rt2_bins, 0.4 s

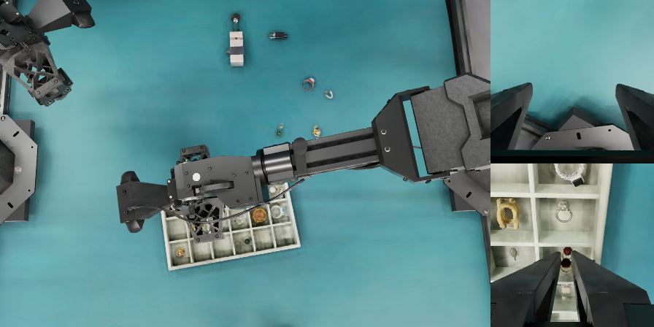R -62 56 33, 0 -3 -100, 99 16 0, 6. L 139 314 109, -1 1 -100, -81 -59 0, 63. Camera -152 -8 794, 20 0 -98, -2 -100 0

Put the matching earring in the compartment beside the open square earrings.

0 127 128 128 128 128 128 255 128 128 128 128 128 128 1
